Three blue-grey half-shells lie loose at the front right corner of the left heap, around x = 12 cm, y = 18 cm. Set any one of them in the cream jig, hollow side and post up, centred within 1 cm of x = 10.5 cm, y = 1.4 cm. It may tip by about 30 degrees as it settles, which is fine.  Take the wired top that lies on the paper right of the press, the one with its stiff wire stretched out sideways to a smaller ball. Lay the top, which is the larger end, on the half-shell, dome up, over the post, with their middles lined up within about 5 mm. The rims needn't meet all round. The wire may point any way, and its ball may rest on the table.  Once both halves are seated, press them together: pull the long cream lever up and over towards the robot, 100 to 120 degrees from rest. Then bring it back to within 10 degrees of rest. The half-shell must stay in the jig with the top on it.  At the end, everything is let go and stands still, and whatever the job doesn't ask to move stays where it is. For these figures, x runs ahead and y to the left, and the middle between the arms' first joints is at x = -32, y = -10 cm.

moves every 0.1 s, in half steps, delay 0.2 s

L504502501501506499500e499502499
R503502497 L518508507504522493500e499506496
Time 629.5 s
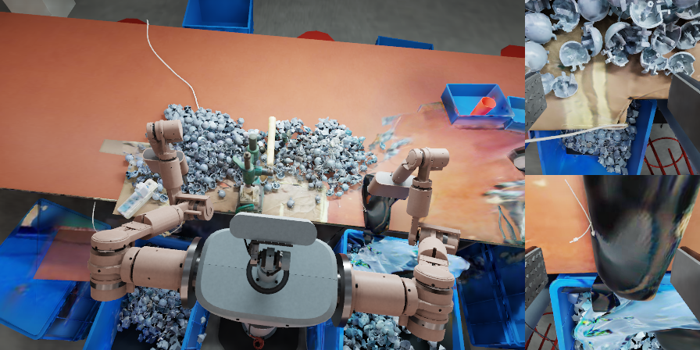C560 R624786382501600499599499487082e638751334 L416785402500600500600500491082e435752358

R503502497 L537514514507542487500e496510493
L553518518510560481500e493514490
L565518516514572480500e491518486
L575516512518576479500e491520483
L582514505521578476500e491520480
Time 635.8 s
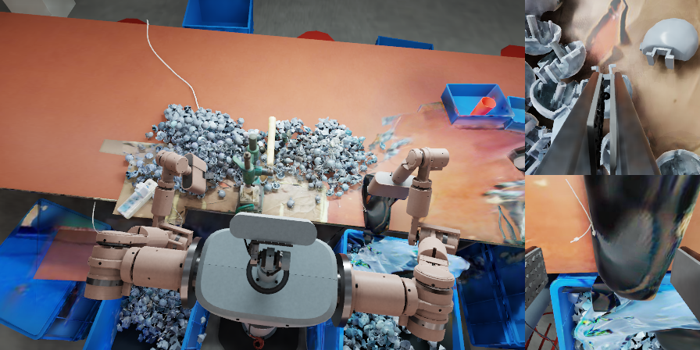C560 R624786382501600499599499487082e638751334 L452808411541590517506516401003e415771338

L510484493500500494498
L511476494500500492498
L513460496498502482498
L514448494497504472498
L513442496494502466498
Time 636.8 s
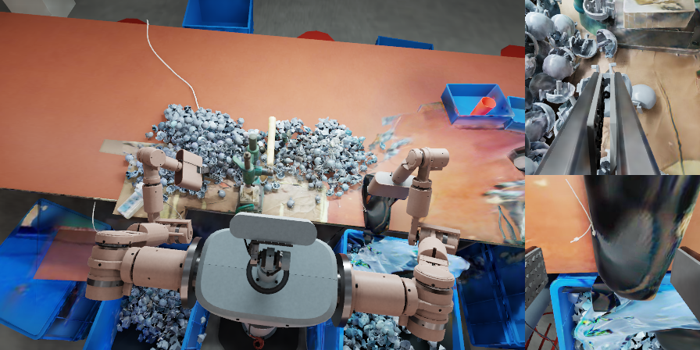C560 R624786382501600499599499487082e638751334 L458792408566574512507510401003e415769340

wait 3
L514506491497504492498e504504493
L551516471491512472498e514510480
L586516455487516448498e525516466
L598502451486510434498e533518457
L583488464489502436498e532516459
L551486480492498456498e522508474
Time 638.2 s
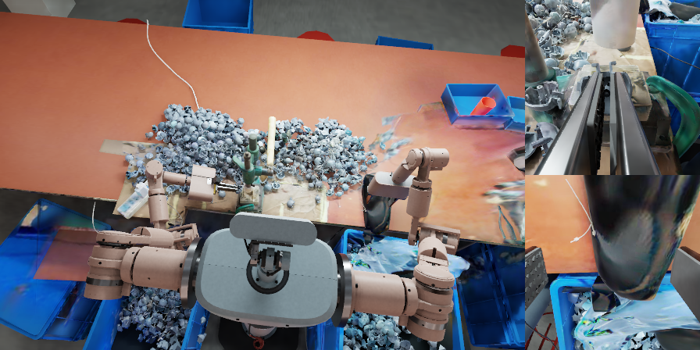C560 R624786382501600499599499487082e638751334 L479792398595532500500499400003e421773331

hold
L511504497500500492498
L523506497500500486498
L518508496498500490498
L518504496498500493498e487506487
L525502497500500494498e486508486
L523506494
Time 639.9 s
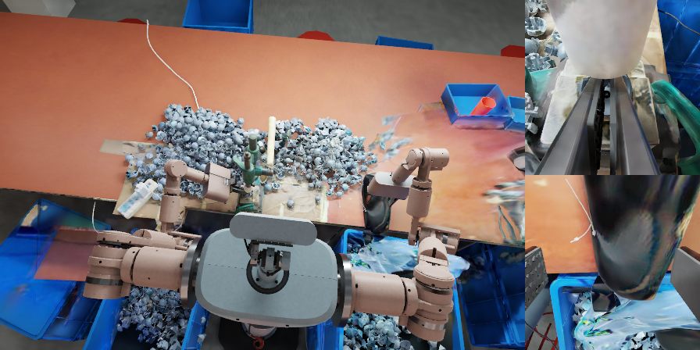C560 R624786382501600499599499487082e638751334 L492796396581558499500499400011e423773331

hold
hold
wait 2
L489490500500500489500
L477482500501500479500
L477490503498498479529
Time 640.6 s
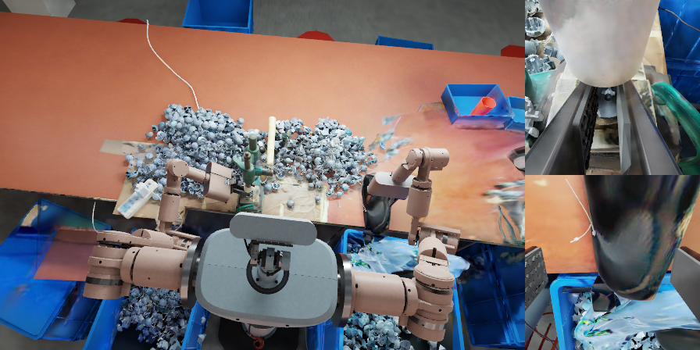C560 R624786382501600499599499487082e638751334 L491795396583556499499500400012e420774331

L484498502498498482529e463506489
L487500502498500484508e463504492
L486504500498500487500
L487502502500500489500
L492500500500500492500
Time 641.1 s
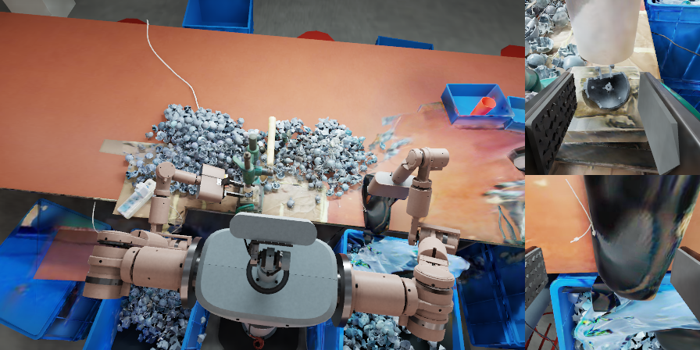C560 R624786382501600499599499487082e638751334 L486794396592540499499500400040e413775329

L494500500498500493540
L493502502500500494540
L493504502500500494516
L494502503500500494500
L494502503500500494500
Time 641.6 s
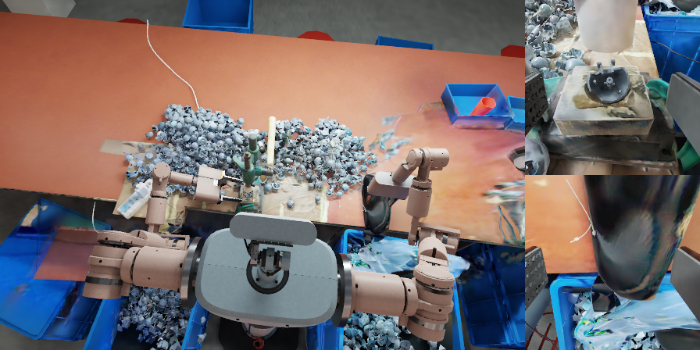C560 R624786382501600499599499487082e638751334 L485795396594535499499500400082e411775328

L496500501500500494500e484500499
L494500500e484500499
L494502500499500496500
L496502501
L496502501500500494500
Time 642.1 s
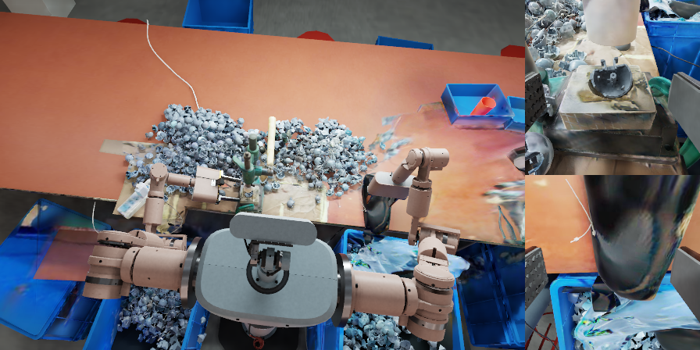C560 R624786382501600499599499487082e638751334 L483795397595531498499499400082e409775328

L496502501
L496502501499500496500
L496500501
L494500500501500496500
L494502500500500494500
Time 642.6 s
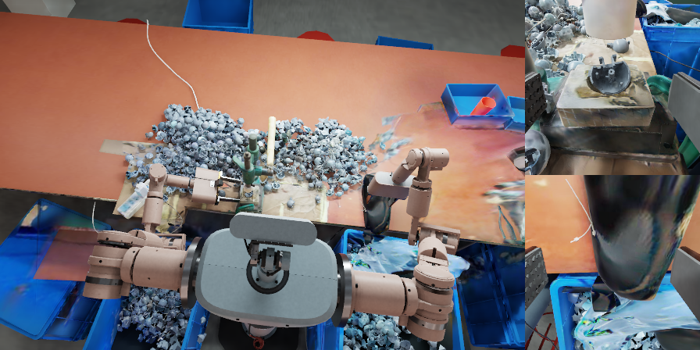C560 R624786382501600499599499487082e638751334 L482796397596527498499499400082e408775329

L496502501
hold
hold
hold
hold
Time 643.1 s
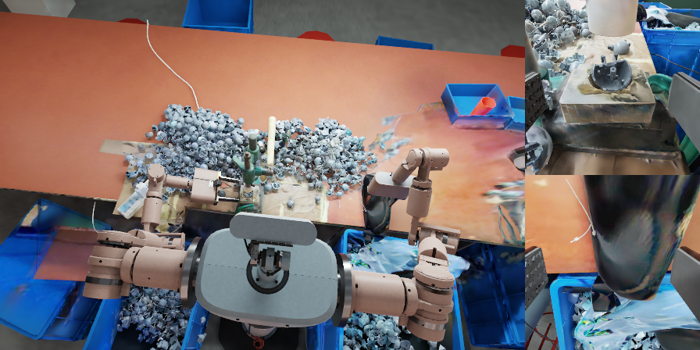C560 R624786382501600499599499487082e634752334 L481796397597525498499499400082e407775329

R489510506501498499500e492504500
R454532519504494496500e466516500
R407554532508486491500e434528502
R366564543514478489500e408534500
R334560544521474487500e395534496
R317546542525470491500e392530490
R319526533528470497500e401524487
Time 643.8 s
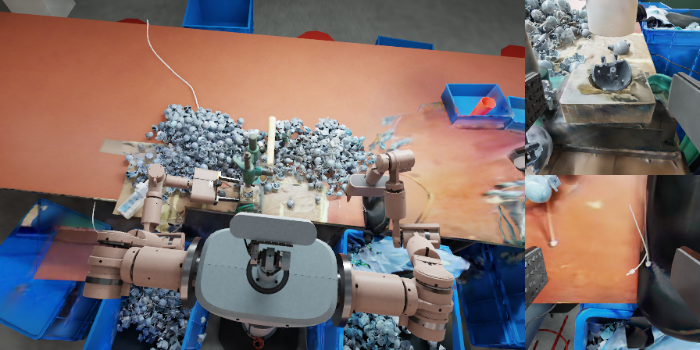C560 R599798391509599511600491499082e621757334 L481796397597525498499499400082e407775329

R348508522525476500500e421516487
R401500510517484500500e452508492
R459498502506494500500e480502497
R492498500
hold
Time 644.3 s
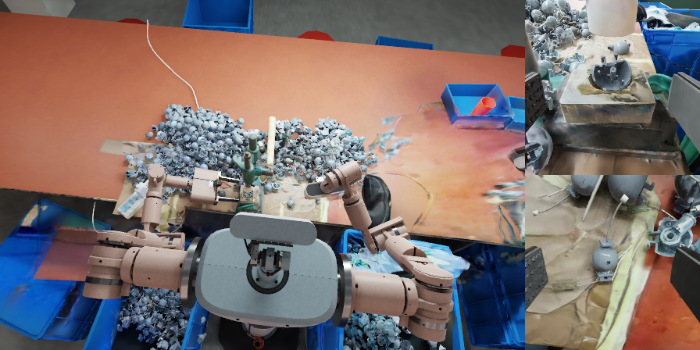C560 R567801396507595530598488515082e604761332 L481796397597525498499499400082e407775329

hold
hold
R501512501500500500460
R503524503500498500460
R501530501500498500479
R501518499500500500490
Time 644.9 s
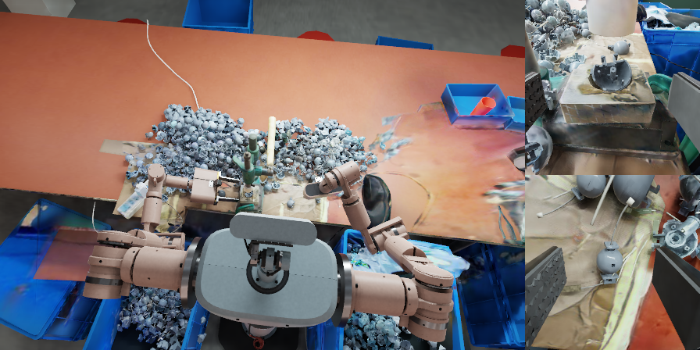C560 R567803397507595530598488515045e604761331 L481796397597525498499499400082e407775329

R501516501
R502524507e517500500
R501516504e518496504
R504510504
R503510506
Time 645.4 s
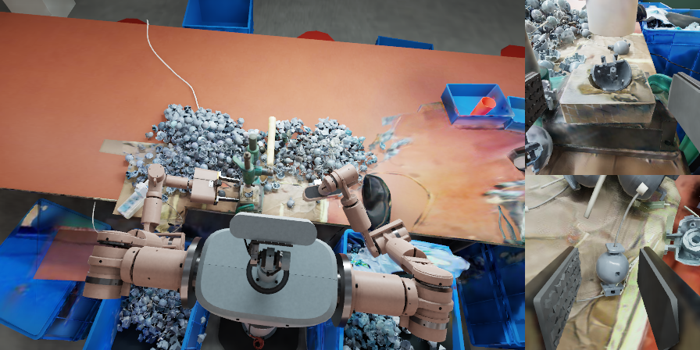C560 R568809397507595530598488515036e606763330 L481796397597525498499499400082e407775329

R501510501500500500493
R500506500500500500494
R500502500500500500482
R500502500500500500483
R500500500500500500492
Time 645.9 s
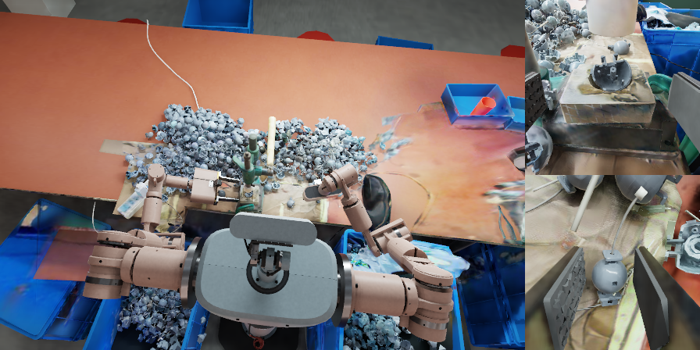C560 R568810398507595530598488515022e607763330 L481796397597525498499499400082e407775329

R500500500500500500492
R500500500500500500492
R500492500499500507490
R501484501497500511490
R489476500496504521490
R476472499495508534490e524498501
R466468498495510537490e523500500
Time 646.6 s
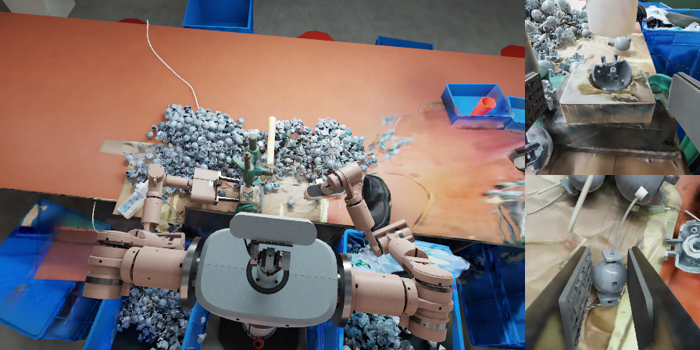C560 R566807398498596528599498514021e608763330 L481796397597525498499499400082e407775329

R463464498493510535490
R466466498497520525490
R475472497500532514490
R476476496502534507490
R477476497500536506490
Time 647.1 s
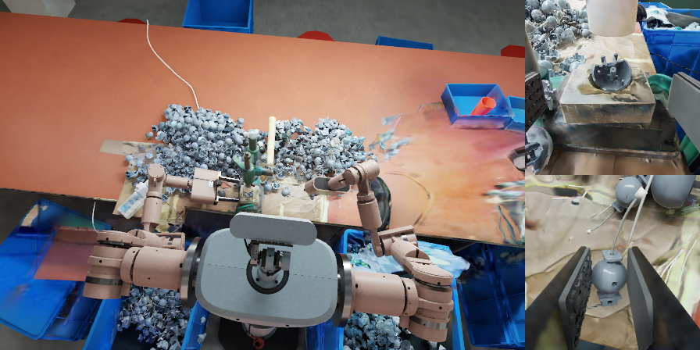C560 R559799397478593528597524496021e609763329 L481796397597525498499499400082e407775329

R484486499500520503490e484498504
R493496499e503496506
hold
hold
hold
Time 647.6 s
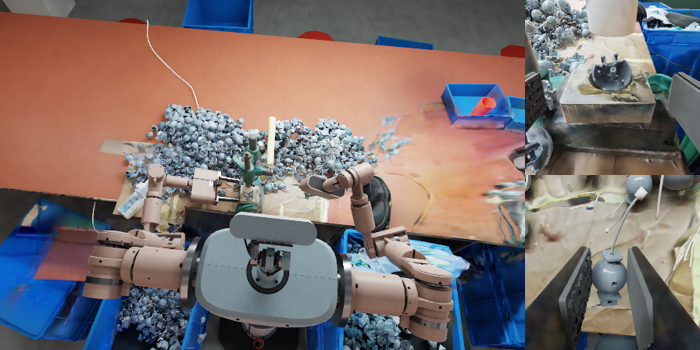C560 R555796396480593531595526481021e603764328 L481796397597525498499499400082e407775329

R489508497501502499490e494502497
R463526489503508497490e481510485
R432544478507514496490e466518469
R408548469514516497490e454522458
R396538463517514500490e454520455
R405522466517508503490e460514464
